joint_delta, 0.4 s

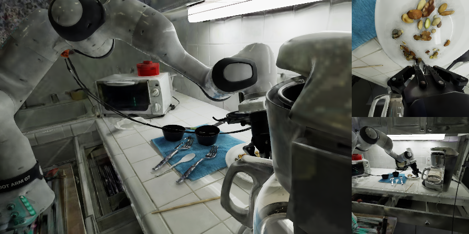R joints -6 46 -32 -83 -3 126 90, 587 -438 18, -18 -36 -91, 90 -44 -1, 14. Camera 162 -696 374, 47 81 -36, 85 -52 -7

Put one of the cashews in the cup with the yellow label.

R505468492509492463491486
